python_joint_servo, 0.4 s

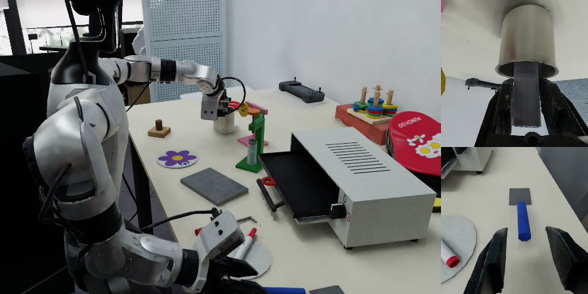R joints 60 -93 13 -15 83 -53 -5, 189 -352 69, 90 -7 -43, -7 -100 1, 39. L joints -66 67 -61 29 55 -13 -60, 392 364 91, 44 54 -72, -79 61 -3, 25. Camera -17 -776 510, 30 85 -42, 94 -33 0
right.servo_j([1.050, -1.620, 0.230, -0.268, 1.440, -0.929, -0.089])
right.gripper.move(0.039)
left.servo_j([-1.152, 1.165, -1.061, 0.499, 0.959, -0.224, -1.048])
left.gripper.move(0.025)

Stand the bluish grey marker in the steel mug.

right.gripper.move(0.040)
left.servo_j([-1.148, 1.164, -1.068, 0.504, 0.963, -0.228, -1.040])
left.gripper.move(0.039)
